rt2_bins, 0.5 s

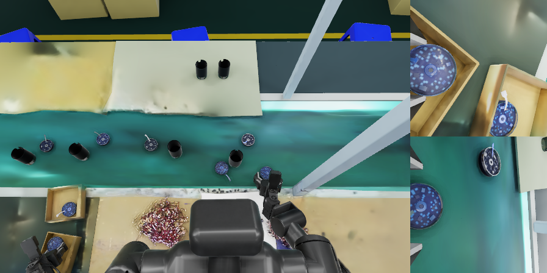R 380 -238 21, 78 -11 -62, -14 -99 0, 86. L 49 679 45, 44 23 -87, 46 -89 0, 61. Camera 45 30 1313, 38 2 -92, 1 -100 -2

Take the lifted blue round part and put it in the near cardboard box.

0 133 127 120 128 128 128 50 128 128 117 128 128 128 146
